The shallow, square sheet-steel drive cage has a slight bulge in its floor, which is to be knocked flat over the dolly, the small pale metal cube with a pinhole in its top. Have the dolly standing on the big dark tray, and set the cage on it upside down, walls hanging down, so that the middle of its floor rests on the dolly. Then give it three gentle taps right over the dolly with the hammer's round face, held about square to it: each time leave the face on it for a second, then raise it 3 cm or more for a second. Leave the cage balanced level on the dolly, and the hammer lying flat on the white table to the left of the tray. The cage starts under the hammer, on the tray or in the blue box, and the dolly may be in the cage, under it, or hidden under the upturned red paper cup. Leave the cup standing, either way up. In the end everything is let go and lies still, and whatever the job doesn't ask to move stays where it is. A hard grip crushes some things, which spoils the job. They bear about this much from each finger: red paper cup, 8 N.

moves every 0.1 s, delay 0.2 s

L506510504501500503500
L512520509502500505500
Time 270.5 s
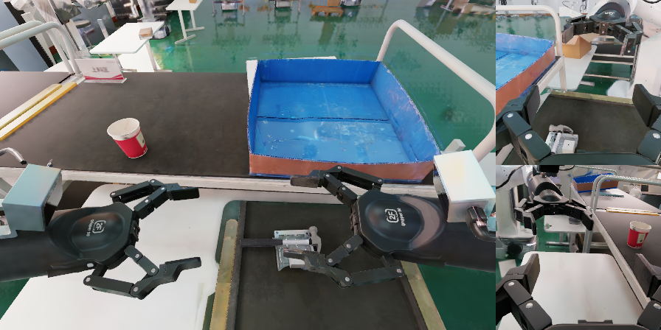C546 R506560294402506520519488597095e609567223 L485564292598510517517502402095e380563226

L517525511503501506495
L518527512504501507495
L518528513504500508494
L519529512504500508500
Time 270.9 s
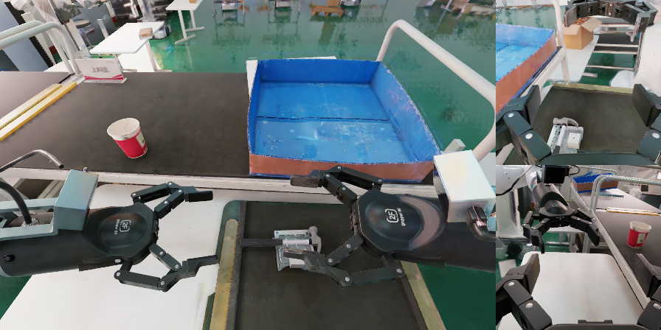C546 R506560294402507520519488597095e609567223 L491574297597517518517507402091e382565229

L514520509503501505500
L514520509503501505500
L516525512503500507500
L515524509503500507500
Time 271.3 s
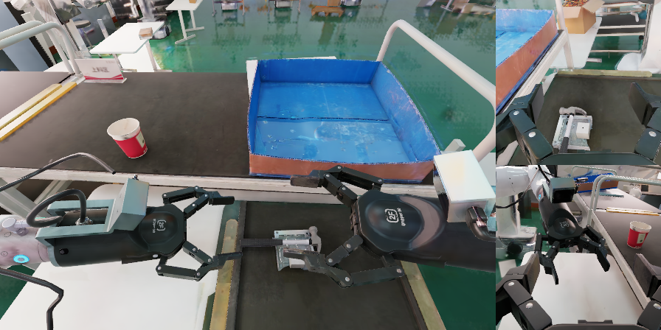C546 R506560294402506520519488597095e609567223 L497583301595525518516513402089e386566233

L515523510503501506492
L517526512504501507492
L518527512504501507495
L518526512504500507495
